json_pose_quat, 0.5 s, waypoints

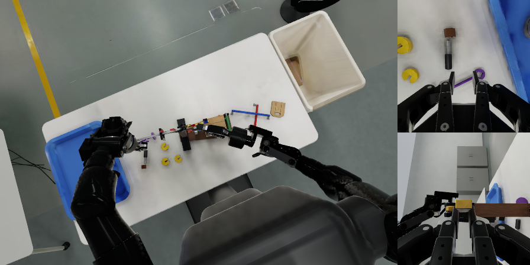R 335 8 200, 58 81 0, 0 0 -100, 15. L 356 299 64, -11 10 -99, 34 94 5, 34. Camera 235 51 926, 11 -4 -99, -33 -94 0
{"right": {"position": [0.335, 0.008, 0.200], "rotation": [0.672, -0.674, 0.216, -0.218], "gripper": 0.015}, "left": {"position": [0.356, 0.299, 0.064], "rotation": [0.062, -0.170, -0.983, -0.038], "gripper": 0.034}}

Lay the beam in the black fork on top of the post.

{"right": {"position": [0.327, 0.021, 0.204], "rotation": [0.679, -0.674, 0.203, -0.206], "gripper": 0.000}, "left": {"position": [0.358, 0.303, 0.064], "rotation": [0.062, -0.170, -0.983, -0.037]}}
